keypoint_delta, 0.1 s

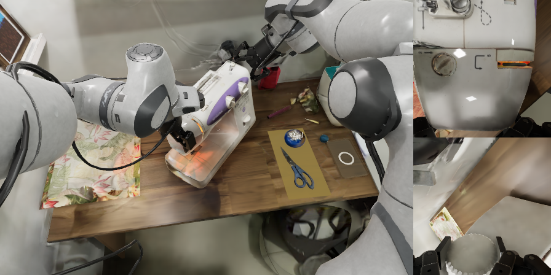R 106 645 748, -64 77 4, 66 58 -47, 63. L -98 655 449, 6 99 8, 82 0 -58, 85. Camera 867, -1 81 58, 100 1 0

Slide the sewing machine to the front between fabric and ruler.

R515480472524523476470475512 L485481517467500531535497488
